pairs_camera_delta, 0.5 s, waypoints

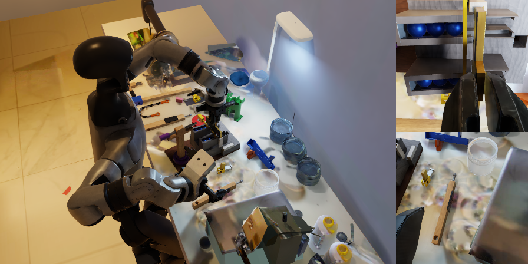R 34 122 956, 57 -2 82, 69 56 -46, 81. L 52 -31 1245, 0 67 75, 86 -38 34, 6. Camera 1028, 0 -67 -75

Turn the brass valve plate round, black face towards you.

R: position x=+0 y=+0 z=+0 rotation rx=+0.0 ry=+0.0 rz=+0.0 | L: position x=+0 y=+3 z=+4 rotation rx=+0.2 ry=+0.0 rz=-0.1 grip=-6
